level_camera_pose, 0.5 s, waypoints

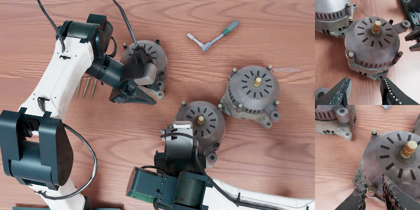R 3 751 195, 3 59 81, 100 -3 -2, 18. L -60 719 297, 76 60 -24, -21 -12 -97, 29. Camera 921, -6 93 35, 100 7 0
R501688299503559581600497498018 L485680324576560476479488403029

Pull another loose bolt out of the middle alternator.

R500690299503558581600498498018 L503682318575551457451498413030
